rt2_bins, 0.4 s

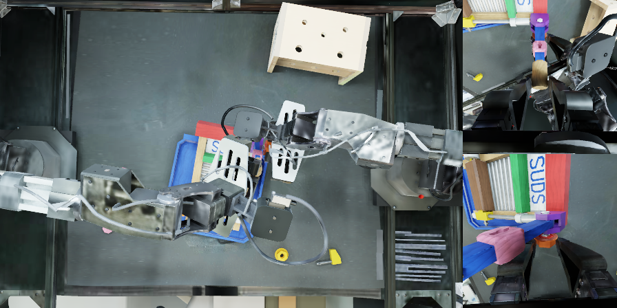R 43 -98 155, -8 27 -96, 97 -19 -14, 26. L -4 -55 292, 23 -56 -80, 91 -17 38, 22. Camera -4 -1 859, 5 -2 -100, 1 -100 2

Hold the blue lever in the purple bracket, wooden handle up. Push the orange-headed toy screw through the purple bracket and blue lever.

0 128 129 129 128 128 128 255 128 128 128 128 128 128 255
